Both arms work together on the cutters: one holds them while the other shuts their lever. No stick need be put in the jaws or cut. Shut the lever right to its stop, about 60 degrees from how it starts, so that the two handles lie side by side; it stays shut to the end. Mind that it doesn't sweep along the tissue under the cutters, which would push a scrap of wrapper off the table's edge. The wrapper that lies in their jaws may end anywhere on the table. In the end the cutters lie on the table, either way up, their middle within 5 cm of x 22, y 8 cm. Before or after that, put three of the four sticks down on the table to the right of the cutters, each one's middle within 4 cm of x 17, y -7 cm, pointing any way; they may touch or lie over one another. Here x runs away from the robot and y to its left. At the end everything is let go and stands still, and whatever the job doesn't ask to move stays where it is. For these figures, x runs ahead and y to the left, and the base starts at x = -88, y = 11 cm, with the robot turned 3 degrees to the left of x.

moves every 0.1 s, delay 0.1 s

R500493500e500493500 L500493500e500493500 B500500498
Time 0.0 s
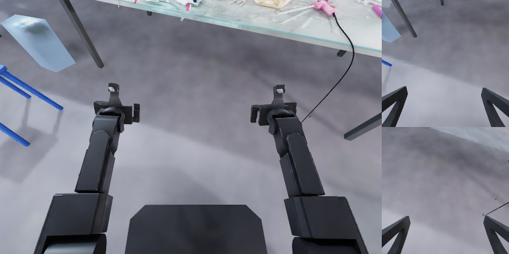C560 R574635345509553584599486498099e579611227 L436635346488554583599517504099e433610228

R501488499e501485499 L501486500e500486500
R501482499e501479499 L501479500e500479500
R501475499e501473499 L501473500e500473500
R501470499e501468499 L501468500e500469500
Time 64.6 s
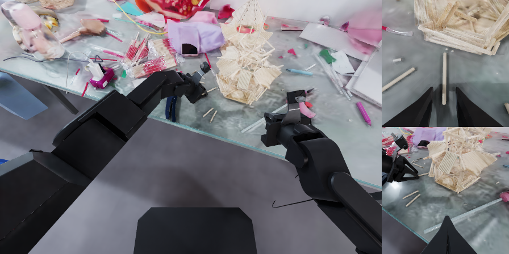C559 R555601322483549586598500519000e615590228 L516633371561569539553501415029e443579293

L499503500
L499503499499500501471
L498503499499500501471
L497503500499500501484
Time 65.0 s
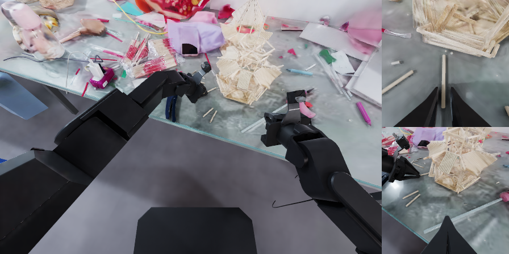C559 R555601322483549586598500519000e615590228 L517633371562569538552501415009e443578293

L496503500
L496503500
L497502499
L498494497
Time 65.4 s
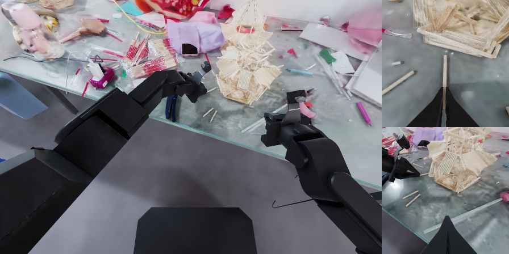C559 R555601322483549586598500519000e615590228 L517633371562569538552501415003e444578293

L498486496
L503475490
L505469486502500496498
L508468484503500495498
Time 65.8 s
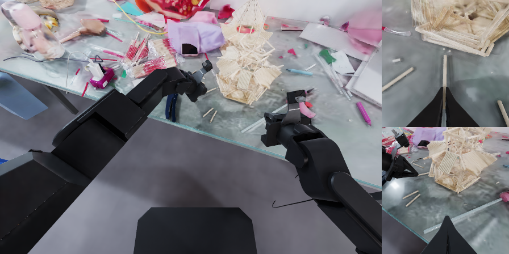C559 R555601322483549586598500519000e615590228 L516630369558572537553501415003e442580292

L510470484502501496498
L507477490502501496498
L504483498502500496498
L499489501501499497498
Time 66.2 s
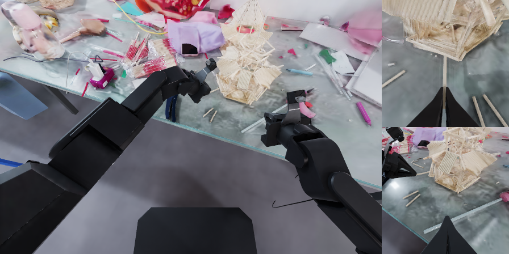C559 R555601322483549586598500519000e615590228 L519624364560571537552501415003e440583288

L499491501501500497498
L499491500501500497498
L499491500
L500493500
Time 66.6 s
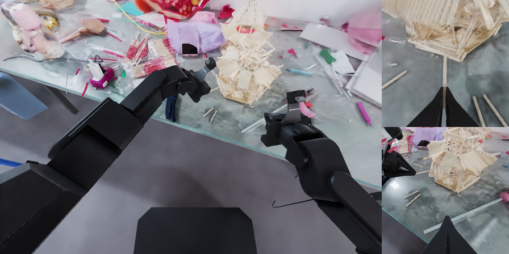C559 R555601322483549586598500519000e615590228 L518623364560571537552501415003e439583287

L501496500
L501497500
L500498500
L500498500
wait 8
L497499488500495500498
L493499477500490500498
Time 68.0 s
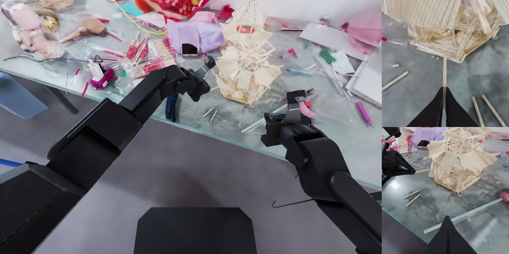C559 R555601322483549586598500519000e615590228 L518622364560570539554500416003e439585285

L494503464501489499498
L496503466501490500498
L498497472501492499498
L500493486502495500498
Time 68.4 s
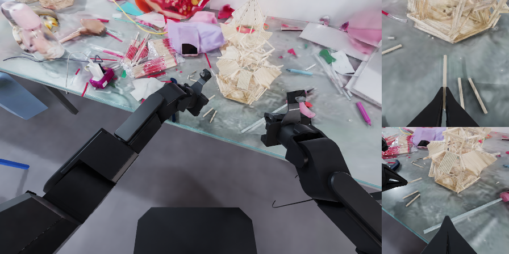C559 R555601322483549586598500519000e615590228 L515626352553570547567499426003e436594272

L499499493502497500498
L498507496
L498512493500498501498
L497512494
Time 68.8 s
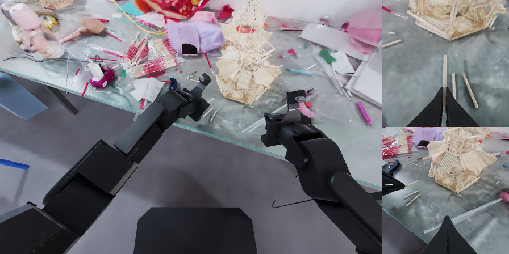C559 R555601322483549586598500519000e615590228 L514626349552569551571499429003e436597267

L499508496
L499507499
L499509500
L499512499
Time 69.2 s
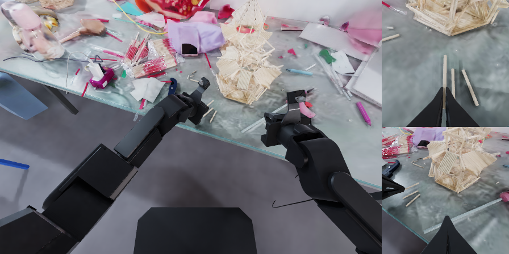C559 R555601322483549586598500519000e615590228 L514628348552568552571499430003e436598265

L498515499
L499514498
L499511497
L500508497
